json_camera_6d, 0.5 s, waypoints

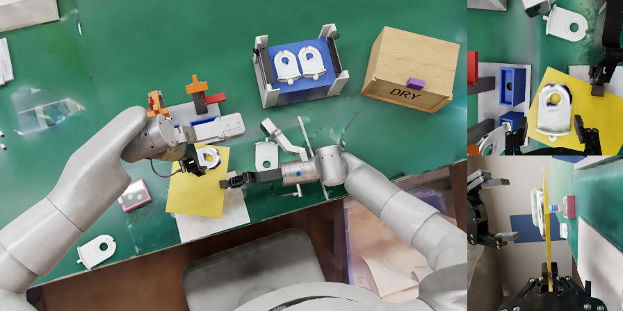R -21 67 975, -99 16 -4, 0 25 97, 4. L -82 -5 931, 25 8 96, 32 93 -16, 65. Camera 1036, 0 -23 -97
{"right": {"position": [-0.021, 0.067, 0.975], "rotation": [-0.168, -0.955, 0.244, 0.000, 0.248, 0.969], "gripper": 0.004}, "left": {"position": [-0.082, -0.005, 0.931], "rotation": [0.914, -0.348, -0.211, 0.318, 0.934, -0.161], "gripper": 0.065}}

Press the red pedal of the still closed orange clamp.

{"right": {"position": [0.052, 0.055, 0.975], "rotation": [0.039, -0.969, 0.242, -0.001, 0.242, 0.970], "gripper": 0.000}, "left": {"position": [-0.094, -0.007, 0.933], "rotation": [0.810, -0.485, -0.330, 0.501, 0.864, -0.041], "gripper": 0.065}}
